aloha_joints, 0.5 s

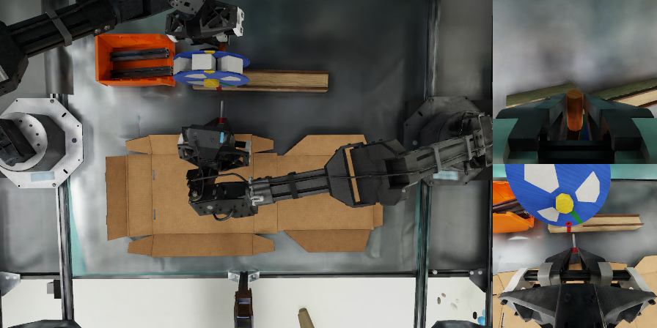R joints 12 54 -35 -45 94 111, 40 52 50, 75 -14 -65, -11 -99 10, 14. L joints 35 19 9 -22 49 -40, 215 48 81, -12 -37 -92, -3 -93 38, 14. Camera -22 5 864, -3 -1 -100, 0 -100 1
[0.604, 0.331, 0.162, -0.387, 0.862, -0.704, 0.25, 0.201, 0.938, -0.614, -0.779, 1.644, 1.944, 0.26]

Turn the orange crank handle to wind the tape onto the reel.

[0.604, 0.331, 0.163, -0.387, 0.862, -0.704, 0.00, 0.186, 0.935, -0.603, -0.798, 1.601, 1.954, 0.00]
